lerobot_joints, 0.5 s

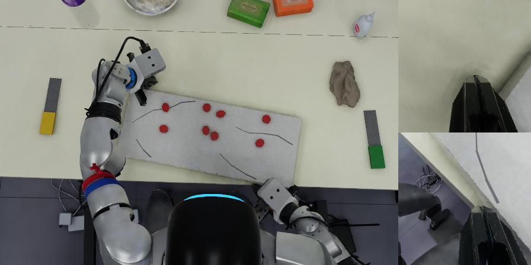R joints 38 -50 12 -43 17 16 17, 128 -108 18, 54 57 -62, 73 -69 0, 0. L joints -72 37 -57 62 -21 17 -61, 390 133 15, 23 -46 -85, -89 -45 1, 0. Camera 76 23 921, 20 0 -98, 0 -100 0
{"right_j1.pos": 37.6, "right_j2.pos": -49.9, "right_j3.pos": 11.8, "right_j4.pos": -43.4, "right_j5.pos": 16.7, "right_j6.pos": 15.8, "right_j7.pos": 17.2, "right_grip.pos": 0, "left_j1.pos": -71.5, "left_j2.pos": 36.7, "left_j3.pos": -56.8, "left_j4.pos": 62.3, "left_j5.pos": -21.0, "left_j6.pos": 17.3, "left_j7.pos": -61.2, "left_grip.pos": 0}

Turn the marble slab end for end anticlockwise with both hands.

{"right_j1.pos": 24.4, "right_j2.pos": -50.7, "right_j3.pos": 7.7, "right_j4.pos": -38.8, "right_j5.pos": 25.2, "right_j6.pos": 25.8, "right_j7.pos": 21.3, "right_grip.pos": 0, "left_j1.pos": -65.3, "left_j2.pos": 46.5, "left_j3.pos": -56.0, "left_j4.pos": 48.1, "left_j5.pos": -22.5, "left_j6.pos": 15.9, "left_j7.pos": -61.5, "left_grip.pos": 0}
